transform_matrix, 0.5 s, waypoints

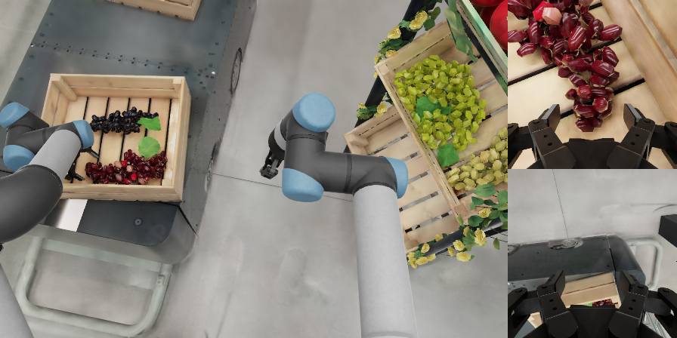R 567 1 820, 2 27 -96, -99 12 1, 65. L 546 581 512, -10 -45 -89, -97 23 -1, 75. Camera 168 -42 1788, 35 7 -93, 20 -98 0
right matrix: -0.118 -0.993 0.020 0.567 -0.955 0.119 0.273 0.001 -0.273 0.013 -0.962 0.820; gripper: 0.065
left matrix: -0.205 -0.974 -0.098 0.546 -0.861 0.226 -0.455 0.581 0.465 -0.009 -0.885 0.512; gripper: 0.075

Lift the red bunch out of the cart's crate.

right matrix: -0.126 -0.992 0.025 0.565 -0.954 0.128 0.272 0.003 -0.273 0.010 -0.962 0.821
left matrix: -0.204 -0.973 -0.108 0.544 -0.858 0.231 -0.459 0.576 0.472 -0.001 -0.882 0.506
